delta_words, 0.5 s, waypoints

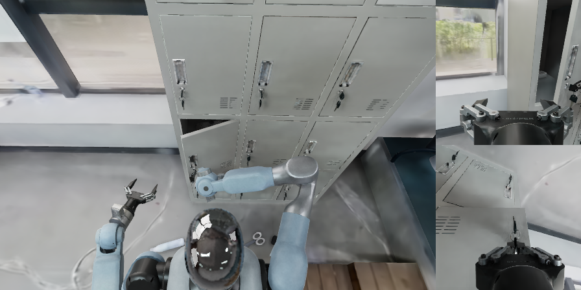R -106 1114 595, -25 77 59, -92 0 -38, 6. L -328 1070 525, 26 28 92, 96 0 -27, 104. Camera 1778, 0 83 56, 100 0 0

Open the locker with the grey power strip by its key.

R right 95 up 1 near 93 ccw 34 close 6
